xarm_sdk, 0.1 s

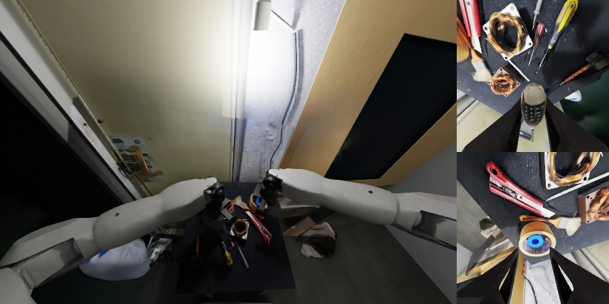R 514 -112 117, 10 1 -99, 42 90 5, 55. L 444 114 130, 3 0 -100, -73 69 -2, 35. Base. Camera 155 60 751, 76 0 -65, 0 -100 0
right.set_servo_cartesian([513.9, -112.1, 116.7, 177.0, 5.1, 154.7])
right.set_gripper_position(519)
left.set_servo_cartesian([444.0, 113.6, 129.9, -178.7, 1.0, -133.4])
left.set_gripper_position(329)
base.move(0.0, 0.0, 0.0)

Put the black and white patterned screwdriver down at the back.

right.set_servo_cartesian([486.0, -109.9, 111.4, 177.5, 6.6, 169.1])
right.set_gripper_position(561)
left.set_servo_cartesian([484.7, 105.1, 124.7, -179.7, 0.3, -128.5])
left.set_gripper_position(0)
